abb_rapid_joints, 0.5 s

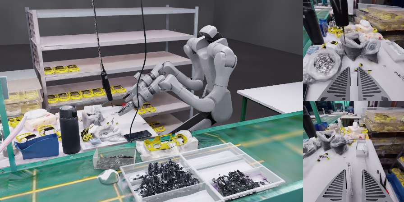R joints -91 1 10 -152 -21 -73 33, 493 -280 95, 83 5 -56, 7 -100 0, 47. L joints 60 5 30 -119 -49 62 54, 597 -36 91, 79 -18 -58, -19 -98 5, 21. Camera 1021 1680 814, -33 -88 -34, -94 35 0
T_ROB_R: MoveAbsJ [-91.2,1.4,9.8,-152.3,-21.4,-72.9,33.3], vmax, fine, tool0;
T_ROB_R: g_MoveTo 46.7;
T_ROB_L: MoveAbsJ [59.6,4.5,30.1,-119.3,-49.3,62.3,54.3], vmax, fine, tool0;
T_ROB_L: g_MoveTo 20.9;

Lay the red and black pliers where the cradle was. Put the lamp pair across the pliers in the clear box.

T_ROB_R: MoveAbsJ [-90.4,12.9,16.5,-147.5,-23.5,-67.4,24.6], vmax, fine, tool0;
T_ROB_R: g_MoveTo 48.1;
T_ROB_L: MoveAbsJ [54.4,-5.2,33.4,-100.4,-37.3,52.9,48.2], vmax, fine, tool0;
T_ROB_L: g_MoveTo 22.0;
